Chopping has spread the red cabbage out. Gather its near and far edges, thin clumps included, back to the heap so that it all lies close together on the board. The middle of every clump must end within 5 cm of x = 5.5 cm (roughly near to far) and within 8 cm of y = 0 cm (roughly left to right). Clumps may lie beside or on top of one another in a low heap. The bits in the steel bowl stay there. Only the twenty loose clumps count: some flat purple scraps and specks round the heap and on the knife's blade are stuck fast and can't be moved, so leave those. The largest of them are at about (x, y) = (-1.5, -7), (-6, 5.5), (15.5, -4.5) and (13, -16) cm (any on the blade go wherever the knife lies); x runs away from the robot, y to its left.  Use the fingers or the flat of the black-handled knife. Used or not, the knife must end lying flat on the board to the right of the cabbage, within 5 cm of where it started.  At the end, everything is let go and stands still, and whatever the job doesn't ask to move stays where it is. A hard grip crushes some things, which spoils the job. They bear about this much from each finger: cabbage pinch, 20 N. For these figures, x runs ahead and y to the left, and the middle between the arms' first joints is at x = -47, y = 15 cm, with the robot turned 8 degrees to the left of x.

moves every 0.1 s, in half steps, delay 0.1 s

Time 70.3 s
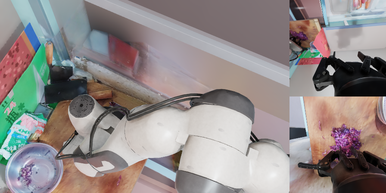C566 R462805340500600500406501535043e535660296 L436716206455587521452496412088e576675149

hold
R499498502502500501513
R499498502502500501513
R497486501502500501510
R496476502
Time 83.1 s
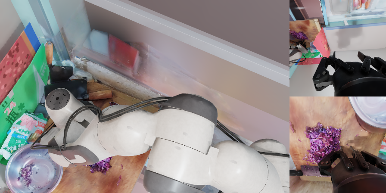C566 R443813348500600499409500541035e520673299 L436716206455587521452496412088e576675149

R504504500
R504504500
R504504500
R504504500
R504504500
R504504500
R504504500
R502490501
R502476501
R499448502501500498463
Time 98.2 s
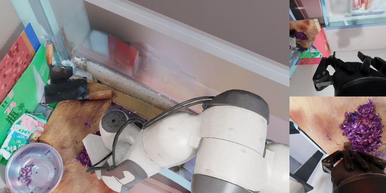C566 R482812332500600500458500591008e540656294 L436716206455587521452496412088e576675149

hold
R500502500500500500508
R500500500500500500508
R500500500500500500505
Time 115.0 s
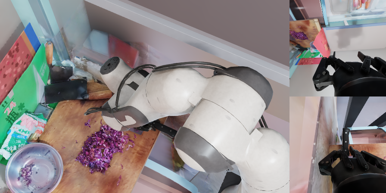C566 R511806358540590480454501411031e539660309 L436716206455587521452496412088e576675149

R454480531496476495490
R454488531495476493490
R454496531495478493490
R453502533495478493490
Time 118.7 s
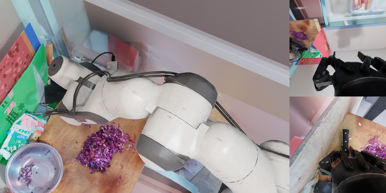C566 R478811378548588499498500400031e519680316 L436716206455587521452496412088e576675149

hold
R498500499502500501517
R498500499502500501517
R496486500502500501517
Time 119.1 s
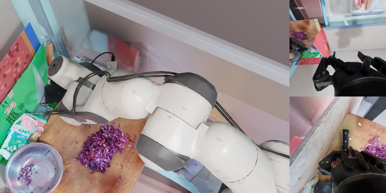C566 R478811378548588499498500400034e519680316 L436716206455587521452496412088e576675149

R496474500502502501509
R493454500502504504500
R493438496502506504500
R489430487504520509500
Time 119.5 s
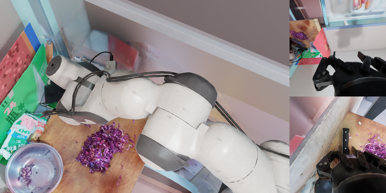C566 R476809378547588499499500400048e520680316 L436716206455587521452496412088e576675149

R488426477507532516500
R483436465509544521500
R483446453509548524500
R482458446510550527540
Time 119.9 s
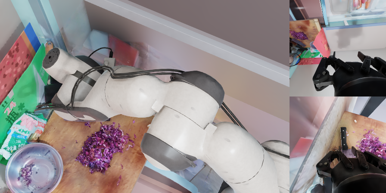C566 R472802378540592498487504401048e523676315 L436716206455587521452496412088e576675149

R480468442511550529540
R479472440511550529537
R481472441511550529528
R480470442511552529519
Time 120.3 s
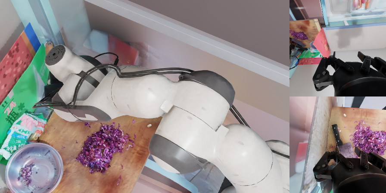C566 R466798373528596496465506407074e527670312 L436716206455587521452496412088e576675149

R482470443509550528509
R494474455506538522500
R499476458505536519500
R500478463505534519500
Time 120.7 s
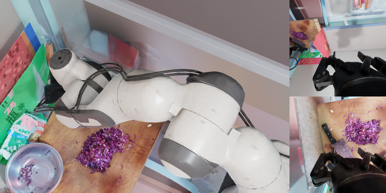C566 R460796367516599496447505415088e530666309 L436716206455587521452496412088e576675149

R499480465506532517500
R504480468505528515500
R506482469504526514500
R507482472504524514500
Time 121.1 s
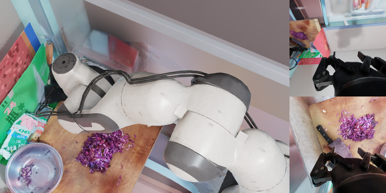C566 R458794365509600498437504422088e533664307 L436716206455587521452496412088e576675149

R507482472504524514500
R507482472502524513500
R509484473502522513500
R510486478501516510500
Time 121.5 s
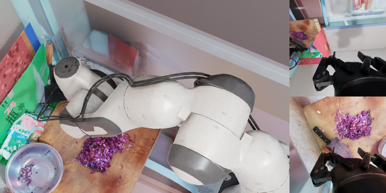C566 R456793363504600500431503428088e534662305 L436716206455587521452496412088e576675149

R514488483500512507500
R518488485499510506500
R519490488497510505500
R519490488498508503500
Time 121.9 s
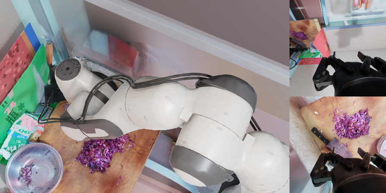C566 R455793362502600501429502430088e535661305 L436716206455587521452496412088e576675149

R519490488498508503500
R516490488500506504500
R511492488
R507496492
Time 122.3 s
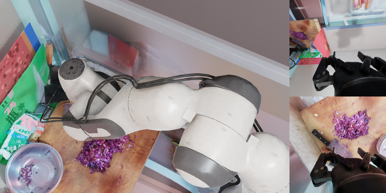C566 R457792361501600500427501432088e536660304 L436716206455587521452496412088e576675149

R503500495
R500502500
R498504503
R497504505
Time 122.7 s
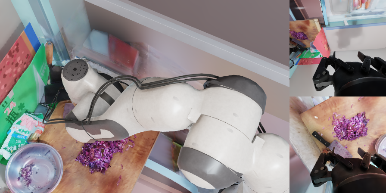C566 R458791360500600500426500432088e538659303 L436716206455587521452496412088e576675149

R495502504
R495502504
R495502504
R495502504
R495502504
R495502504
R495502504
R495502504
R496502502
R498502503
hold
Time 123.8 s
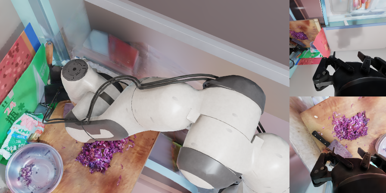C566 R457791360500600500426500432088e538659303 L436716206455587521452496412088e576675149

hold
hold
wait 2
R497504494498516499500
R489510487498530499500
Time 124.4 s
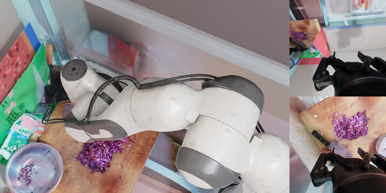C566 R457791360500600501426500433088e537660303 L436716206455587521452496412088e576675149

R483514481498544499460
R478518474498552499460
R475520472498554499460
R476520473500556500460
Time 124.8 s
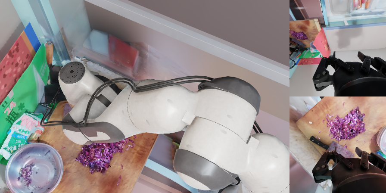C566 R455793358500600500414500449070e536660303 L436716206455587521452496412088e576675149

R476520477501556498460
R475520479501558498460
R475520479500558500460
R475520479500558500465
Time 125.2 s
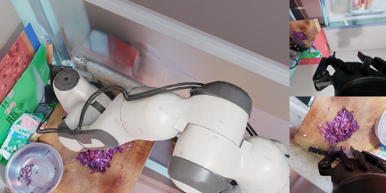C566 R452796354500600500403500474030e533662301 L436716206455587521452496412088e576675149

R475520479500558500475
R477518480502558501485
R477520480502558501495
R479522481502558501500
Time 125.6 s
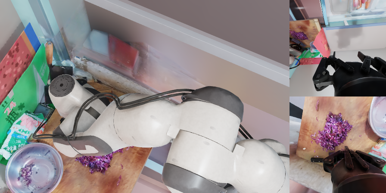C566 R449799351500600499400500502000e529664299 L436716206455587521452496412088e576675149

R481528485502558501500
R485530487503558499500
R489538491503546499500
R492542493502534501500
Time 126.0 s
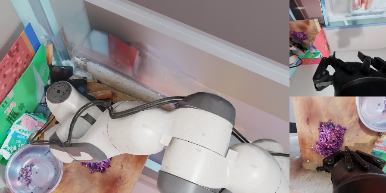C566 R446802348501600499405501530000e526666297 L436716206455587521452496412088e576675149

R495534497502522501500
R497532501502514501500
R498526499500508500500
R497522498
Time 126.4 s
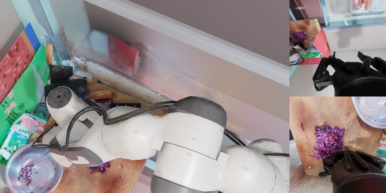C566 R446807348501600500408501539000e523669296 L436716206455587521452496412088e576675149

R497516498
R495512497
R495510497
R494508494
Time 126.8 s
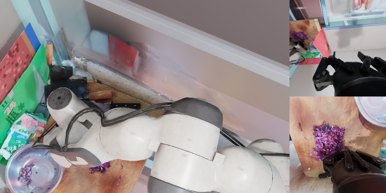C566 R447810348502600500408502540000e522670296 L436716206455587521452496412088e576675149

R494508494
R494510494
R496510495
R496510495
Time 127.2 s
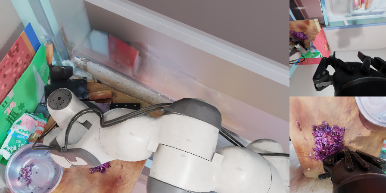C566 R447811348502600500409502540000e521671296 L436716206455587521452496412088e576675149

R496510495
R496510495
R496510495
R496510495
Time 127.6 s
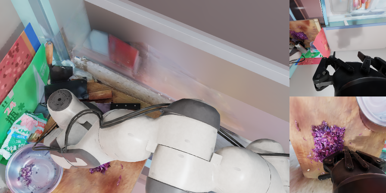C566 R447812348502600500409502541000e521671296 L436716206455587521452496412088e576675149

R495510497
R495508497
R495508497
R495506497
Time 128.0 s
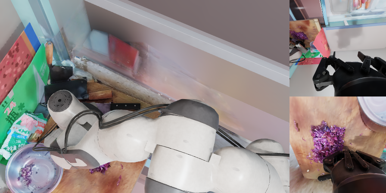C566 R447812348502600500409502541000e520672296 L436716206455587521452496412088e576675149

R495504497
R495504497
R496504495
R498504496
R499504497
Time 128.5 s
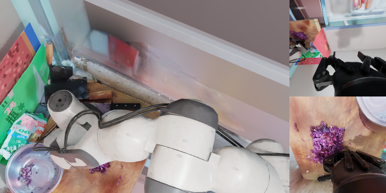C566 R446813348501600500409501541000e520672296 L436716206455587521452496412088e576675149

R502504497
R502504497
R502502497
R502504497
R502502497
hold
R502502497500500500514
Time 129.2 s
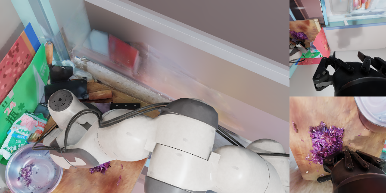C566 R446813348501600500409501542000e520672297 L436716206455587521452496412088e576675149

R504502498500500500507
R504502498500500500510
R505502499
R505502499
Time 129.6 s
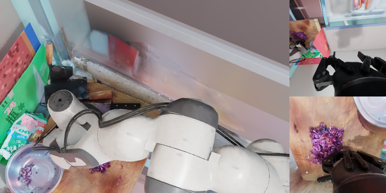C566 R445813347500600500409500542011e520672297 L436716206455587521452496412088e576675149

R507502500
R507502500
R507502500
R507502500
R507502500
R507502500
R507502500
R504502500500500500505
R503502499500500500505
R500500500
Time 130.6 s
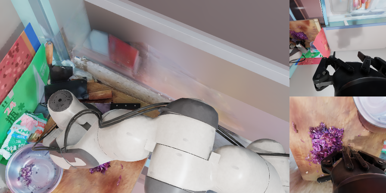C566 R445813347500600500409500542017e520672297 L436716206455587521452496412088e576675149

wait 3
R496486502
R494474503
R491446504500492500500
R488418505500484500500
R497396510500472500540
R508384514499462497540
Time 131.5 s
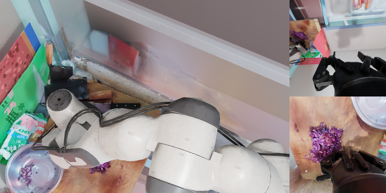C566 R444810348499600500408499538020e522671297 L436716206455587521452496412088e576675149

R530396529499456497540
R546414540499454497540
R547440534498466496540
R555456534499470495538
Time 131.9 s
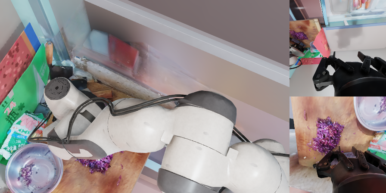C566 R445798352498600501402498520054e528666298 L436716206455587521452496412088e576675149

R550464529499472495529
R546468524500472496520
R541468521499474497510
R536468518499478497500
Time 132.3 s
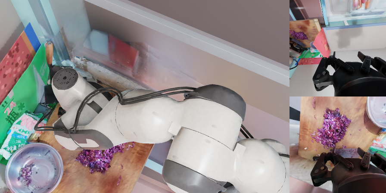C566 R450797357499600500400499507087e531664300 L436716206455587521452496412088e576675149

R530468515499482497500
R527468513499484497500
R526468510499486497500
R526470510499486497500
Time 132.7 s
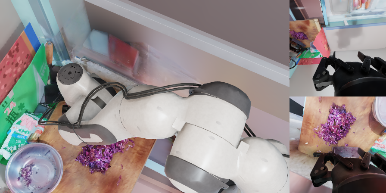C566 R453796360499600500400499499088e532663301 L436716206455587521452496412088e576675149

R526470510499486497500
R523470508499488497500
R519472504499490497500
R515472502499494497500
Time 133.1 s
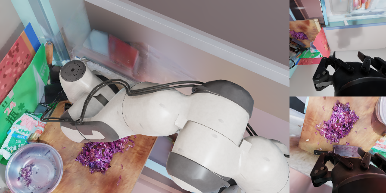C566 R455795361499600500400499494088e533662302 L436716206455587521452496412088e576675149

R513474498
R513474498
R513474498
R511476497
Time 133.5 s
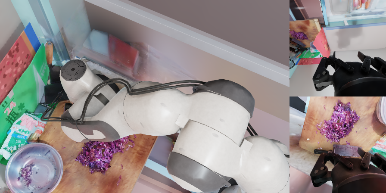C566 R456794362500600500400500493088e534662302 L436716206455587521452496412088e576675149

R510482499
R507490500
R504498500
R502504501
